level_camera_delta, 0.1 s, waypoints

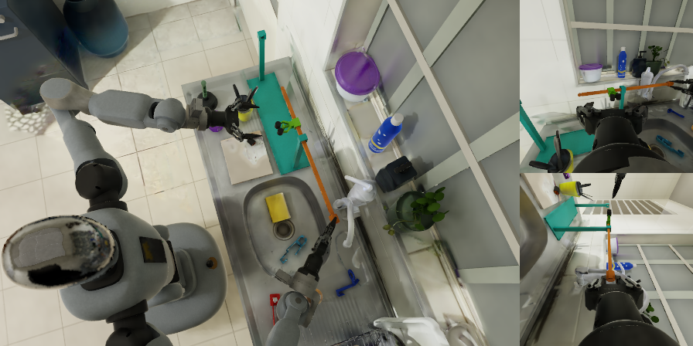R 226 1133 183, 46 0 89, 0 -100 0, 26. L 0 1108 512, 95 31 8, 8 1 -100, 101. Camera 1444, 0 96 29, 100 0 0

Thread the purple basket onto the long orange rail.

R500500499501499500474 L449539543500500501501
